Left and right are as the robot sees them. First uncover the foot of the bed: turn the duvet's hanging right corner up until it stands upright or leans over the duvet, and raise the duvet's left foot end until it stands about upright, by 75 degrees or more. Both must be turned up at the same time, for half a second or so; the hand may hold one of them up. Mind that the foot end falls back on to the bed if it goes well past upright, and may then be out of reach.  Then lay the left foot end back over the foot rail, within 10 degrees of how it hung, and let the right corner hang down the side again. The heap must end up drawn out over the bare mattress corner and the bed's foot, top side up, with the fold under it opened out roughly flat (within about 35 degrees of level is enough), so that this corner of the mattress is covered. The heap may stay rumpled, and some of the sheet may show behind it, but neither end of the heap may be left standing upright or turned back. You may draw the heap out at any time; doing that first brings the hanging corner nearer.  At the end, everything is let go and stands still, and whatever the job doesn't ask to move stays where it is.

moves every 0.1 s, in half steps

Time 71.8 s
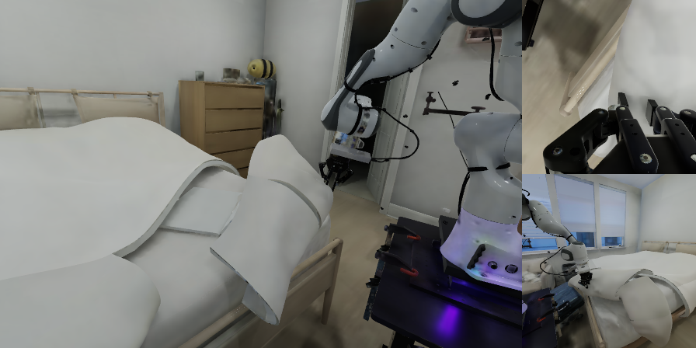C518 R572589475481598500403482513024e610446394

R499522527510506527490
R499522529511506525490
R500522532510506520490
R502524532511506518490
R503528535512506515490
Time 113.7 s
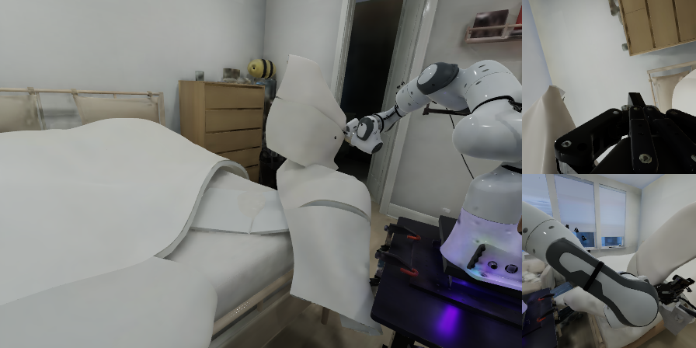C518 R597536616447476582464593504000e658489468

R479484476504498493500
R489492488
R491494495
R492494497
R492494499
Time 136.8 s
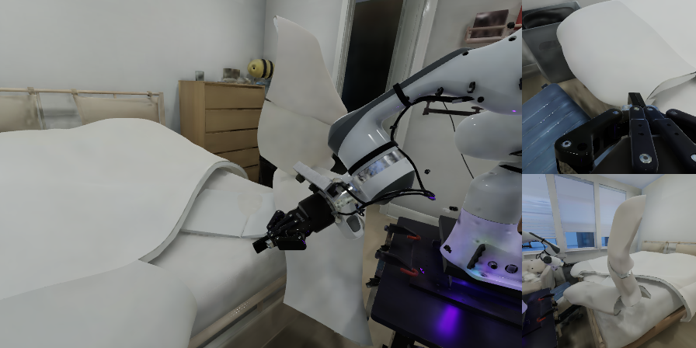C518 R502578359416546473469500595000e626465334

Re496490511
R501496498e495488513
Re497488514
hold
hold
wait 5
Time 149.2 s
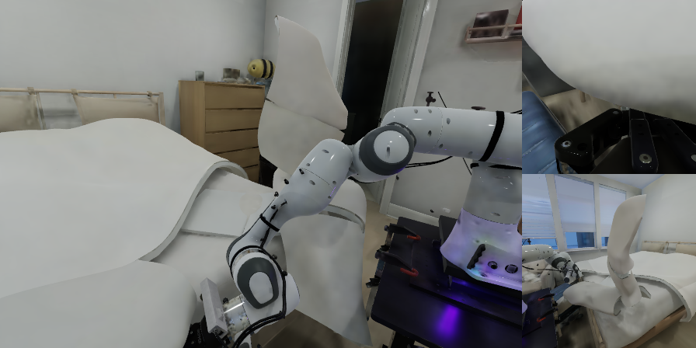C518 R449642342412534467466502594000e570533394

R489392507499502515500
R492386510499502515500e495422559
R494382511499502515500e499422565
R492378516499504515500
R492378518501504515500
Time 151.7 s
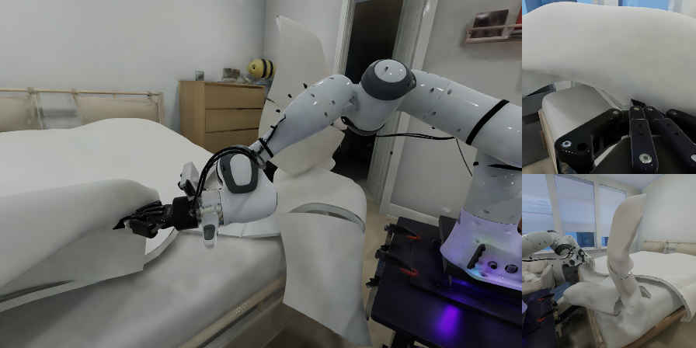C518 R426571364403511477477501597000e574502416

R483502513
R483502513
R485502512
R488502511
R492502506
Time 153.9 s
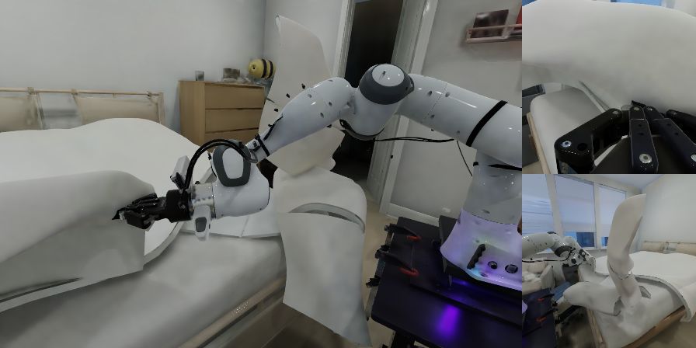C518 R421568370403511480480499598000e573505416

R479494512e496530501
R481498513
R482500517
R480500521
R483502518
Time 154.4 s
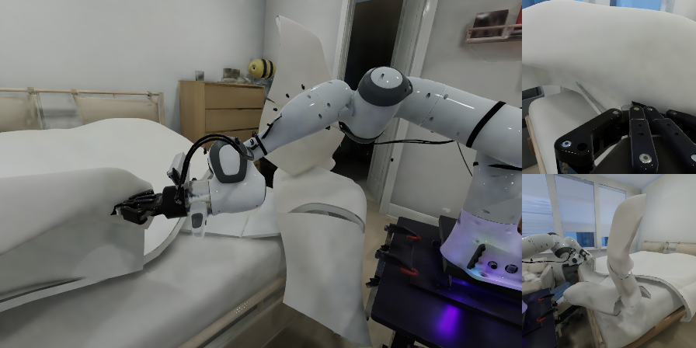C518 R418566371403510480480499598000e573506415

R487502514
R488504511
R491504508e498526506
R492506506e498526506
R494506506
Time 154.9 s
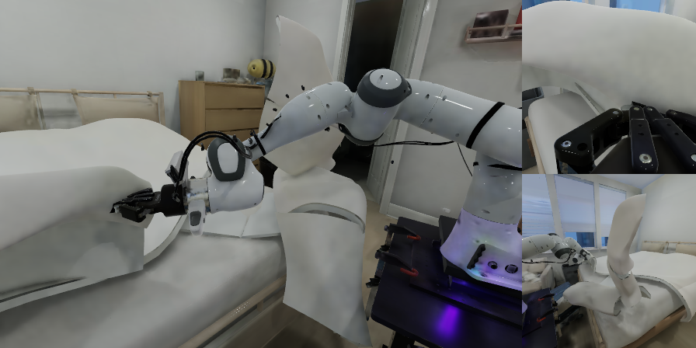C518 R417566372403510480480499598000e573508415

R495508509
R496508511
R496506511
R497506509
R499502504
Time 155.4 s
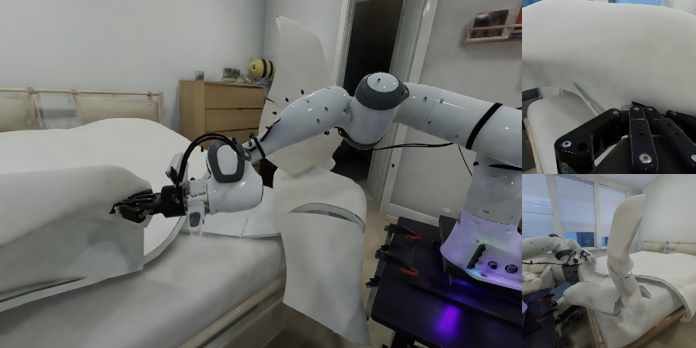C518 R417567373402510480480500598000e573510416

hold
R501498496
R501498496
R501498496
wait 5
R517508482
R530518468
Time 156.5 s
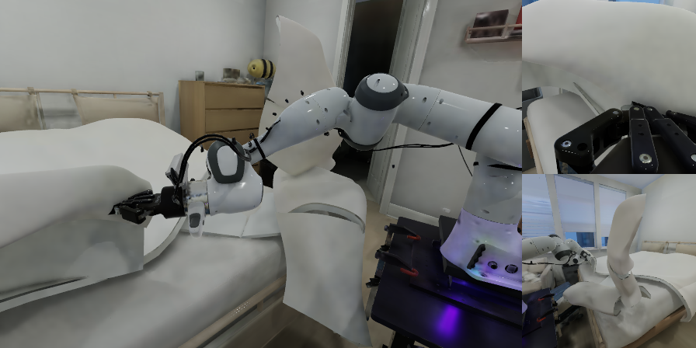C518 R417568372403510480480500598000e573510416

R545528456499498497500
R553530455499498497500
R559532457499498497500
R562532460501496496500
R563538462501496496500
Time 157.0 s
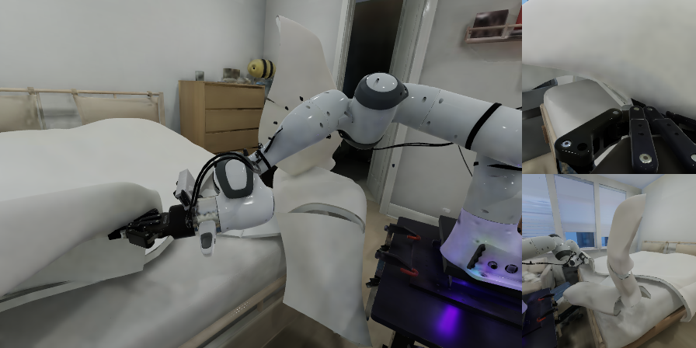C518 R426577361404514475475500597000e573510418

R563542462501498496500e512490532
R560548466501498496500e510498527
R558554467499498496500
R539536484
R532542486498502499500
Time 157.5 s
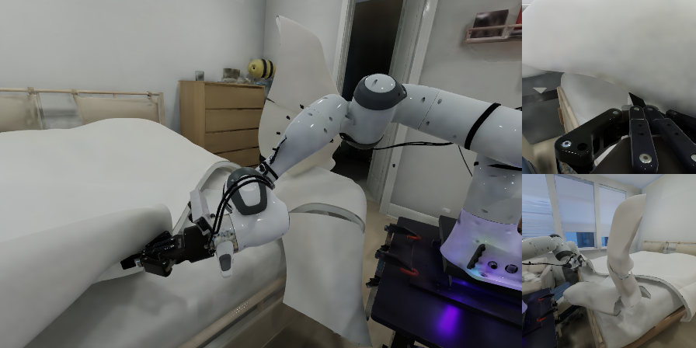C518 R436587352406519470469500595000e574511420

R530552485500502500500
R522540493
R522552491500504500500
R523560489500502500500
R515546492e499530502
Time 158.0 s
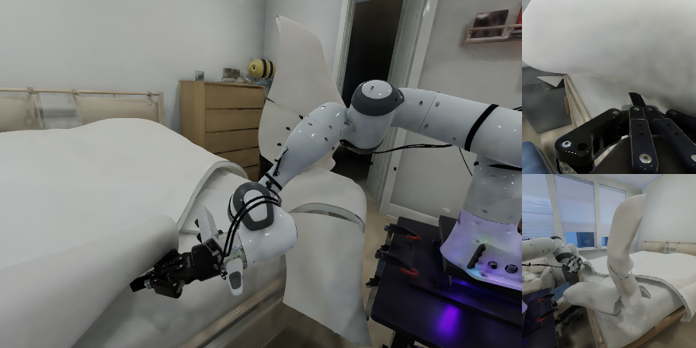C518 R442597348408522468468501595000e574515420

R514554490e497534495
R514562490501502503500
R513572487
R510580489501502503500
R506582489501502503500
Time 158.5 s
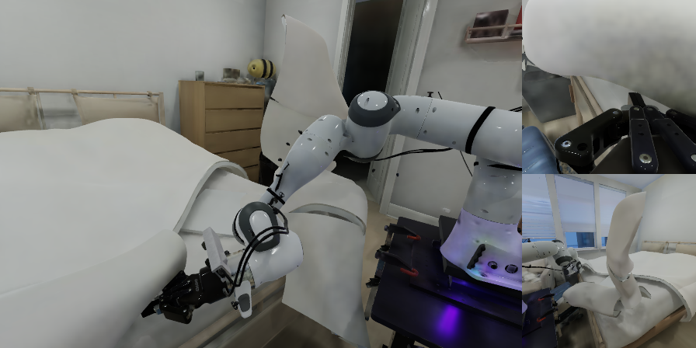C518 R447610344409525467466500594000e574521419

R501582490500504500500
R496578492e489538452
R491572495498504499500e488532447
R486564497498504499500
R481554500498504499500
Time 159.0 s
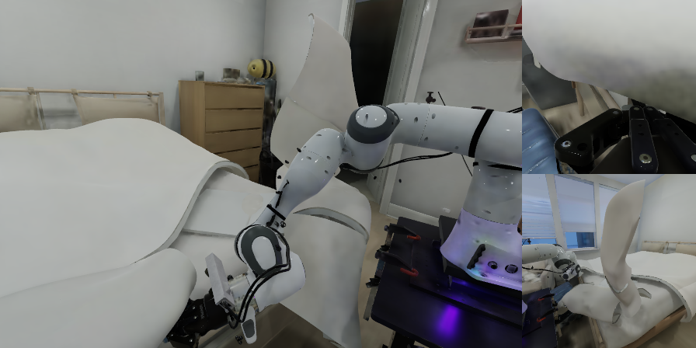C518 R450626342410529467466499594000e572529413

R480552502498504499500
R482554502499504497500
R486558504499502496500e494528443
R489560502500502494500e495526439
R489556502
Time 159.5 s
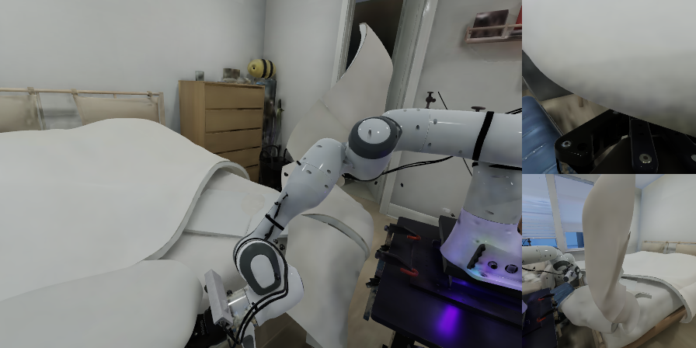C518 R450638342411532468466499594000e572534406

R486548504500502494500
R484530503
R486528504
R489526502499504497500
R489528502e500516458
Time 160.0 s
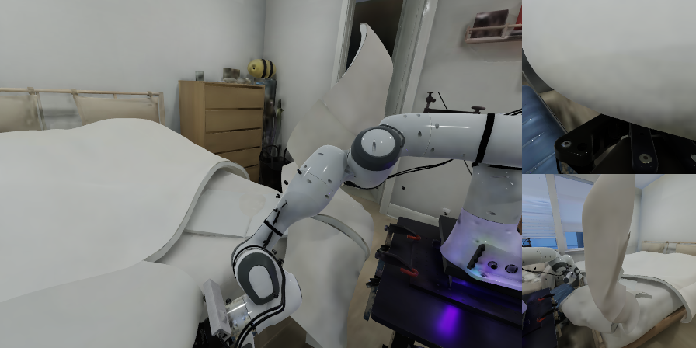C518 R451645343412536469466499594000e572538401

R489520502e499508460
R491518501497502497500
R490512499
R492512499
R494516500
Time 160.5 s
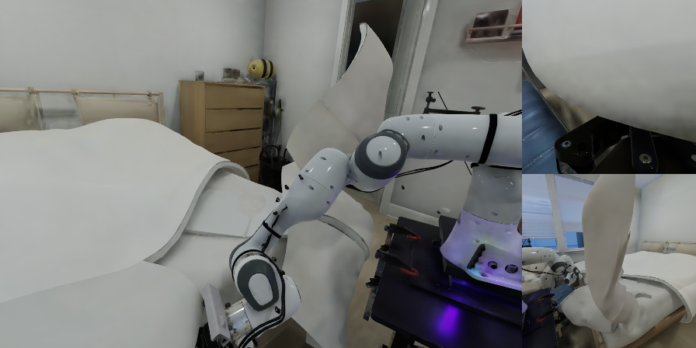C518 R451649343413537468466499594000e572540397

R494518500497504497500
R496518501
R496514501
R494508498e500502477
R494504498e499500478
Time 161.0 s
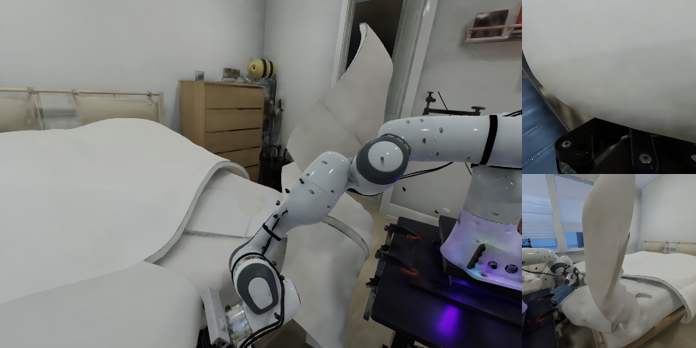C518 R451651343413538469466499594000e573542395

R494500498
R494498498
hold
hold
R498496499
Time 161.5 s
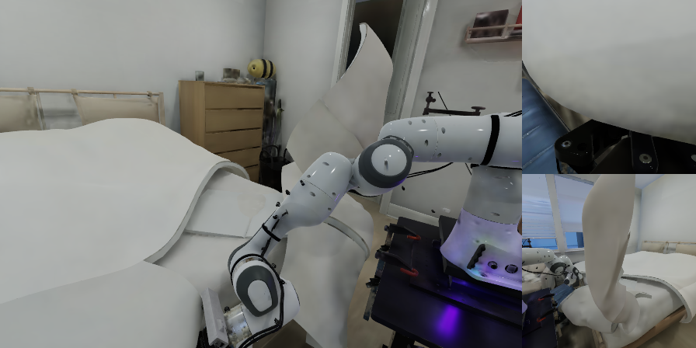C518 R450652343413538469467500594000e573542393

R498496499
R498494499
R498494499
R498496499
R498496499
R525494489502498501500
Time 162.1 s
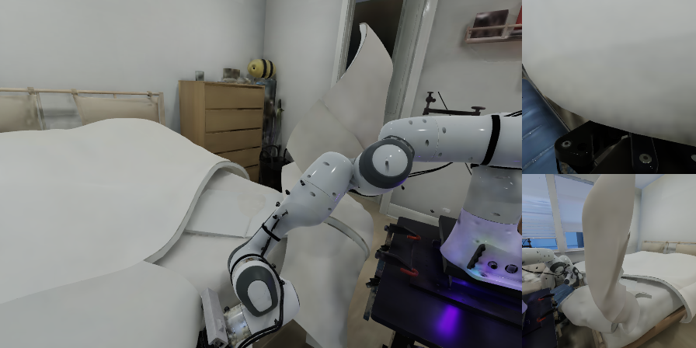C518 R450652343413538469467501594000e573541393

R552494478503496499500
R578496469503494497500
R598498468504492495500
R602492473504492495500
R603482476504492495500
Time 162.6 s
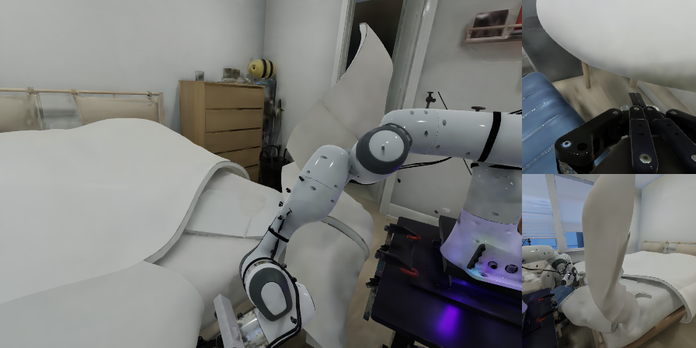C518 R461652337414540467465502594000e571534397

R593450481506490496500
R584422484506490496500
R569384490506490496500
R561356495506490496500
R556338502505488497500
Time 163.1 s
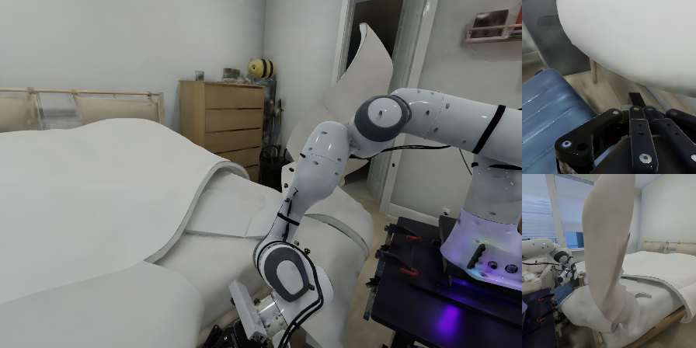C518 R471639336417543465462501592000e570517405

R557328507506488496500e531338565
R555322512506488496500
R544364508505490497500
R541362510505490497500e543348485
R545358505501492496500e553342467
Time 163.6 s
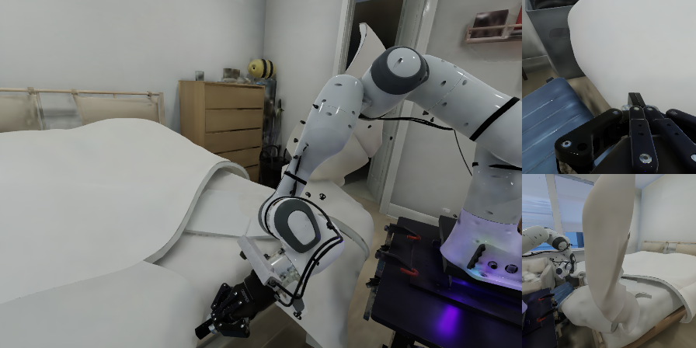C518 R476613340419545462457500590000e575492409

R547344505502492494500
R540380499502492494500
R534420494501494496500
R527462488
R522492484
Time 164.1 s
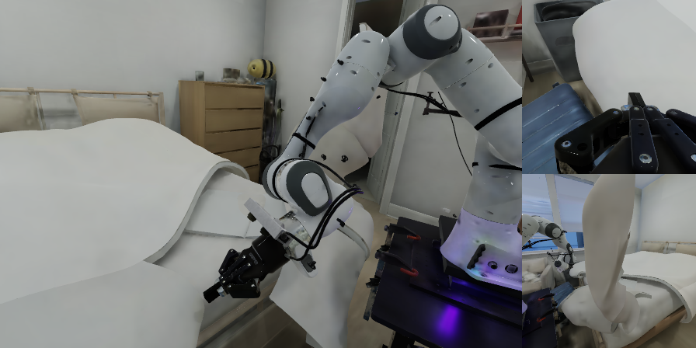C518 R480595342421546461456500590000e583474406

R517504480
R511504480
R505500480
R499496483
R498496487
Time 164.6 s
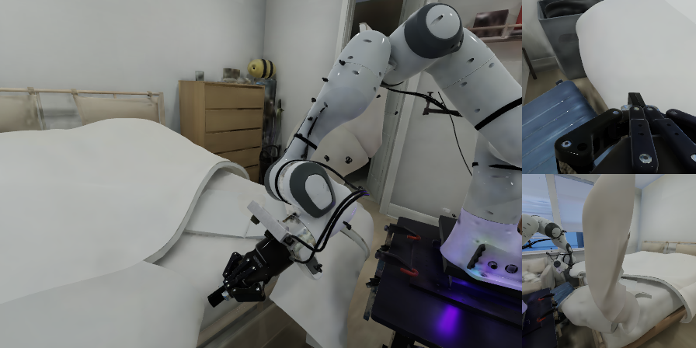C518 R482596340422547460455500589000e583473406

R496496492
R496500499
R496500501
R495502503
R495502503
R497502501
hold
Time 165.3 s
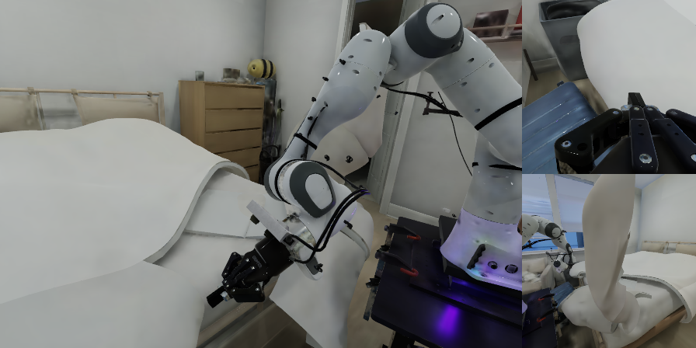C518 R482595340421547459454501589000e583473406

hold
hold
hold
R506462527503502499500
R509424554502506501500
R516388577502510501500
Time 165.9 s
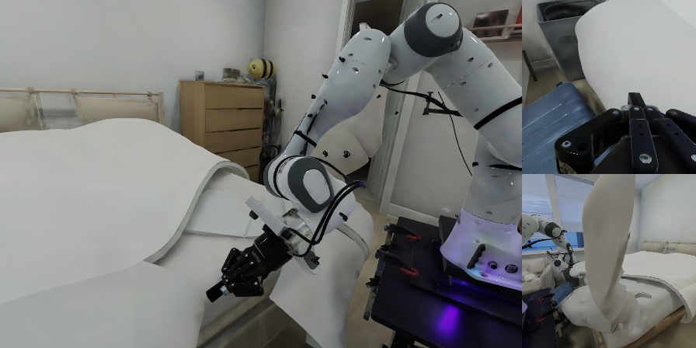C518 R481592343421547460456501590000e585471407

R525362593502512501500e601378483
R537352595502512501500e617368466
R545346591502512501500
R548346588502510501500
R550350589500512500500
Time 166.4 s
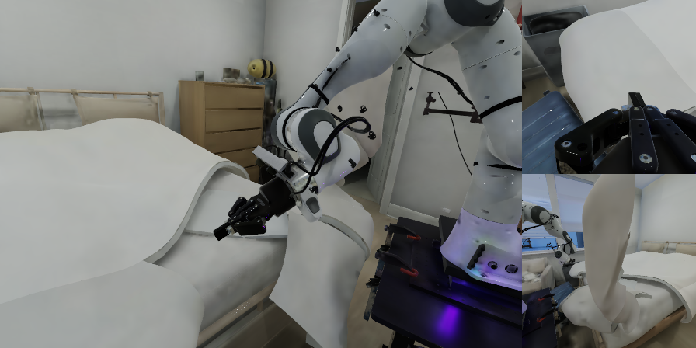C518 R482568360419547467462500593000e601454406

R549356591500512500500
R548360590500512500500
R551368593499514502500e635426421
R554376595499516502500e634436410
R561398588499520502500
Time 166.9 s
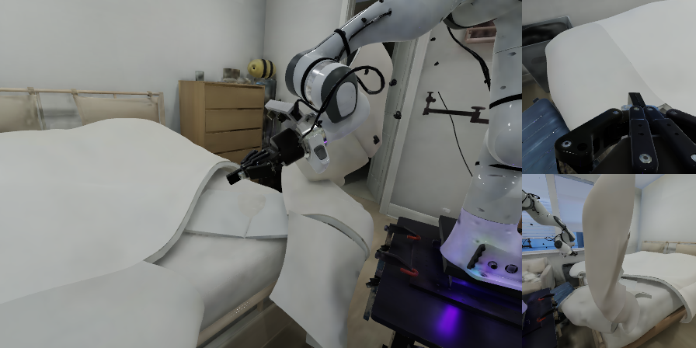C518 R486545379416548474470500595000e620442399

R563414581499522502500
R563428574497522501500
R551450549497516501500
R548454552497516501500
R548454557497518501500
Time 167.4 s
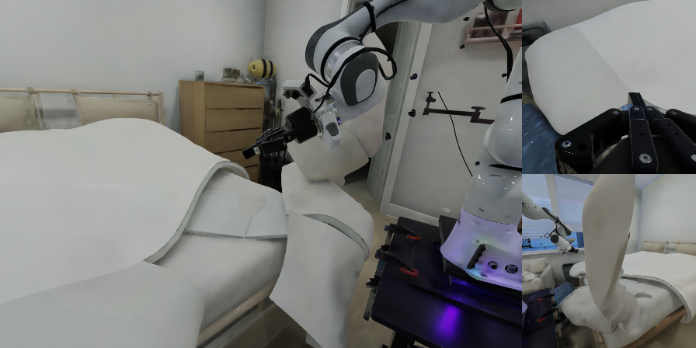C518 R493536392414548484482499598000e633438390

R550450570497520501500
R543456555497516503500
R545452555497516503500
R546452558497518503500
R551448568497520503500
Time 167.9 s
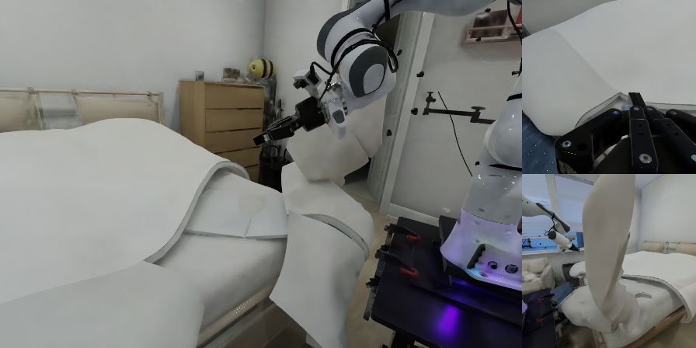C518 R499529405413549495493499600000e640436385

R542456550496516505500
R544454551496516505500
R545454555497518503500
R548450565497520503500
R539456547496514505500
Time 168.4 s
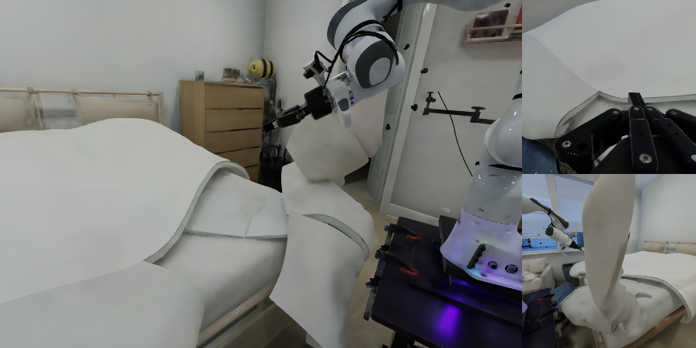C518 R505523418413549505505498600000e646436382

R541454548494514504500
R544456551494516504500
R548452558495520503500
R539460541494514504500
R537458540494514504500
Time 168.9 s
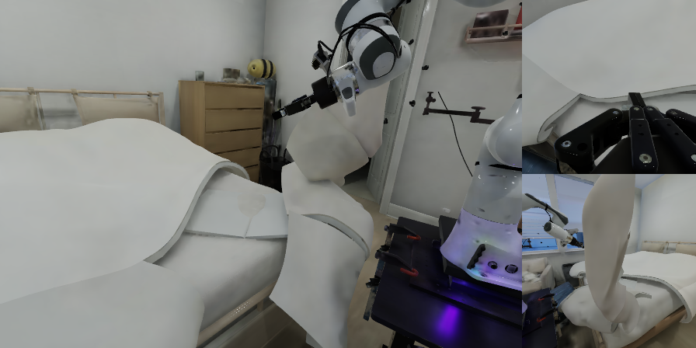C518 R510516431414548515516498599000e651436380

R540458545494516504500
R545454555494518504500
R535460539496514505500
R540462539496514505500
R545464543494516504500
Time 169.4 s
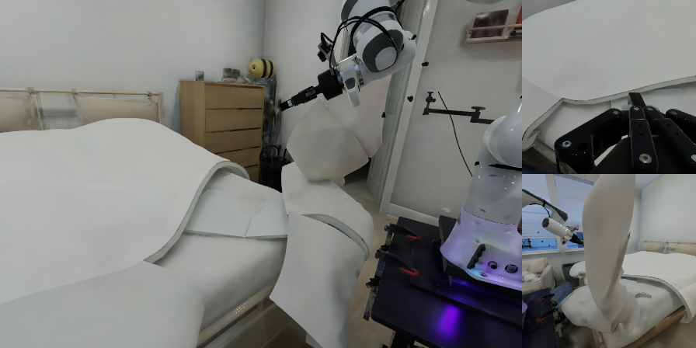C518 R517510442416548525527497596000e654436380

R552462553494520504500
R541470535494514504500
R547476535496516505500
R555480536496520505500
R567482546496526507500
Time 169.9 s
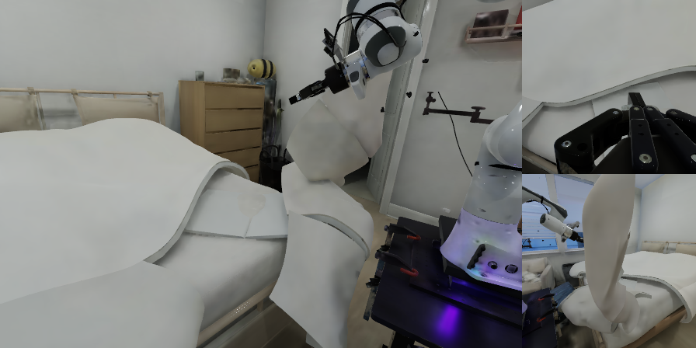C518 R525506453420548536540497592000e657437379

R554484535496520507500
R557484536497520508500
R562484540500522506500
R572484550500526506500
R555486536502520507500
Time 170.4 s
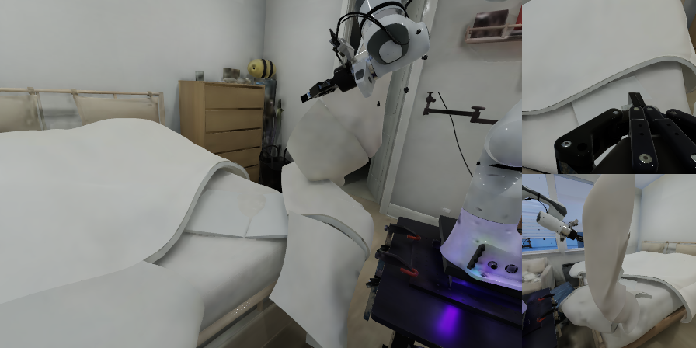C518 R535504464426548548554498584000e658438375

R557486536502520507500
R562486540503524505500
R572484550503526505500
R555484538503520505500
R557484538504520508500
